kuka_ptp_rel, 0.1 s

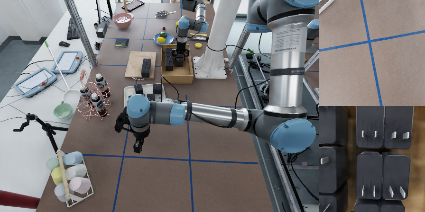R joints 13 -57 105 -87 100 169, 245 -33 54, 0 13 -99, -100 -2 0, 73. L joints -91 -86 -101 -86 -138 9, 468 798 255, 4 -3 -100, -20 -98 2, 88. Camera 373 1117 1008, 2 -57 -82, -100 -4 0

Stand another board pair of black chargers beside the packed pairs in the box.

R: PTP_REL {A1 2.01, A2 2.06, A3 -0.31, A4 -2.57, A5 1.48, A6 -1.34}
R: GRIP(74.0)
L: GRIP(87.6)
